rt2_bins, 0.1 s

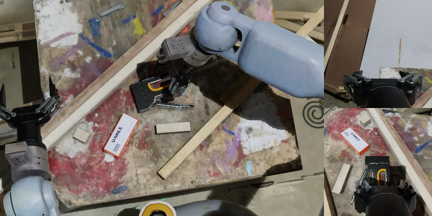R 465 -92 20, 1 42 -91, 100 -2 1, 67. L 541 199 152, 94 -16 -29, -16 -99 1, 103. Camera 115 28 1211, 24 -9 -97, -34 -94 0

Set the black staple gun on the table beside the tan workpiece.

0 128 128 129 128 128 128 193 128 128 128 128 128 128 0
